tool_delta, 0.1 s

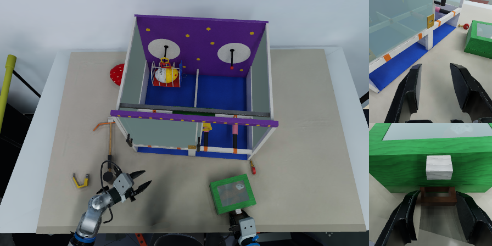R 176 1025 70, -21 50 84, 97 1 24, 44. L -144 895 179, 76 35 55, 59 0 -81, 37. Camera 1044, -1 92 39, 100 1 0

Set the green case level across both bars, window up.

R526502486502498499456 L500500500500500500499
